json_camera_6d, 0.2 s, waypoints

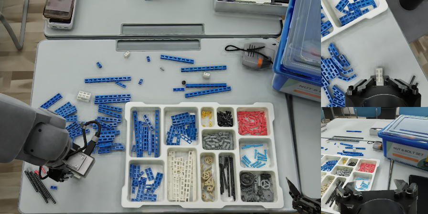R 318 147 868, -23 -52 82, 96 -23 12, 88. L -215 161 994, 0 37 93, -46 82 -33, 13. Camera 997, 0 -38 -93
{"right": {"position": [0.318, 0.147, 0.868], "rotation": [-0.131, -0.820, -0.557, 0.965, -0.234, 0.118], "gripper": 0.088}, "left": {"position": [-0.215, 0.161, 0.994], "rotation": [0.888, 0.426, -0.174, -0.460, 0.824, -0.330], "gripper": 0.013}}

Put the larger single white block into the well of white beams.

{"right": {"position": [0.318, 0.147, 0.868], "rotation": [-0.131, -0.820, -0.557, 0.965, -0.234, 0.118], "gripper": 0.088}, "left": {"position": [-0.214, 0.154, 0.974], "rotation": [0.891, 0.420, -0.174, -0.455, 0.827, -0.332], "gripper": 0.000}}
